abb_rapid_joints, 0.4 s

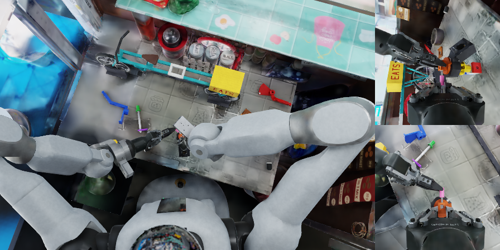R joints 61 65 -105 133 146 -21 34, 309 -39 111, 20 20 -96, 70 -71 0, 18. L joints 137 52 -39 -128 1 13 -46, 335 -3 111, 37 -86 -35, -26 27 -93, 9. Camera 160 -41 1182, 17 -1 -98, -6 -100 0
T_ROB_R: MoveAbsJ [61.0,65.1,-105.1,132.8,146.2,-20.6,34.2], vmax, fine, tool0;
T_ROB_R: g_MoveTo 17.8;
T_ROB_L: MoveAbsJ [137.0,52.3,-39.0,-128.2,1.1,13.3,-46.4], vmax, fine, tool0;
T_ROB_L: g_MoveTo 9.2;

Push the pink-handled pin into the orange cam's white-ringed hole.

T_ROB_R: MoveAbsJ [60.7,65.2,-105.3,132.9,146.3,-20.7,34.2], vmax, fine, tool0;
T_ROB_R: g_MoveTo 4.2;
T_ROB_L: MoveAbsJ [138.1,52.8,-40.0,-129.2,0.6,15.1,-46.3], vmax, fine, tool0;
T_ROB_L: g_MoveTo 0.0;
